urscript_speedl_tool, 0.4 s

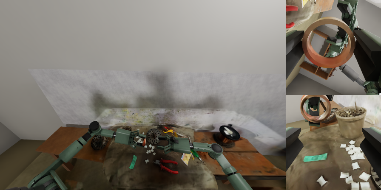R 113 614 363, -93 26 26, 31 16 94, 62. L 9 608 368, 98 16 -12, 20 -89 41, 51. Base. Camera 805, 0 53 85, 100 -1 0

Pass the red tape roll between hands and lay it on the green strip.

speedl(in_tool([-0.080, 0.081, -0.168, -0.51, -0.63, 0.46]), a=5) # right
rq_move(39) # right
speedl(in_tool([0.006, -0.051, -0.065, 0.81, 0.30, 0.10]), a=5) # left
rq_move(172) # left
set_base([0.000, 0.000, 0.000])
